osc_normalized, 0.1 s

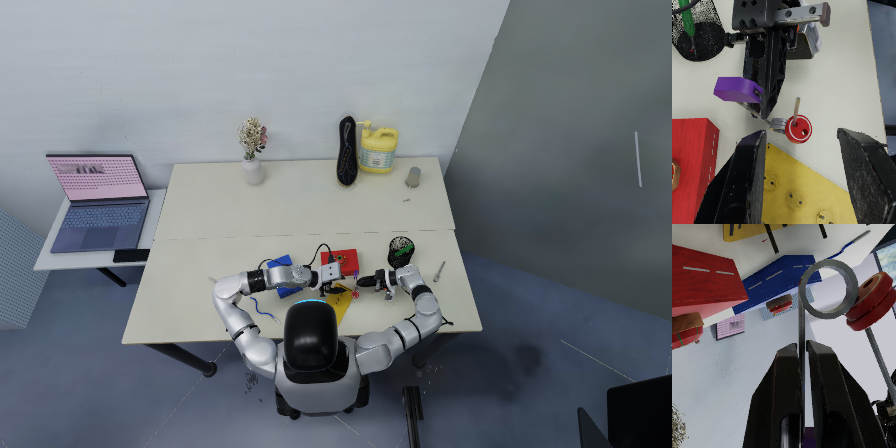R 276 -137 95, 8 92 -38, -91 22 34, 2. L 240 -77 176, 7 -79 -61, -100 -5 -5, 35. Camera -195 -49 1213, 54 -1 -84, -5 -100 -1

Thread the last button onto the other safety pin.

[0.000, 0.000, 0.000, 0.000, 0.000, 0.000, 1.00, 0.082, 0.027, -0.014, -0.029, 0.074, -0.044, 0.13]
